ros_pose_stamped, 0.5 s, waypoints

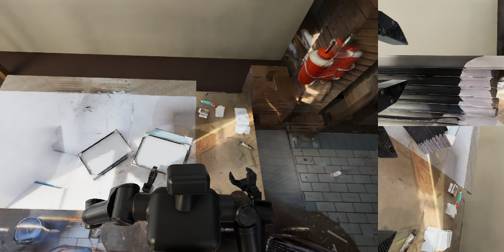R 280 -330 266, 81 23 -55, 28 -96 1, 103. L 293 200 180, 96 -28 -1, -1 1 -100, 58. Camera -88 -1 1538, 47 -1 -88, 2 -100 2
right_pose: {position: {x: 0.2795, y: -0.3301, z: 0.2661}, orientation: {x: -0.871, y: -0.124, z: -0.472, w: 0.063}}
right_gripper: {position: 0.1030}
left_pose: {position: {x: 0.2926, y: 0.2001, z: 0.1803}, orientation: {x: -0.426, y: 0.569, z: -0.561, w: 0.424}}
left_gripper: {position: 0.0582}

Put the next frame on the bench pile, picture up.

left_pose: {position: {x: 0.3119, y: 0.1953, z: 0.1810}, orientation: {x: -0.424, y: 0.568, z: -0.562, w: 0.425}}
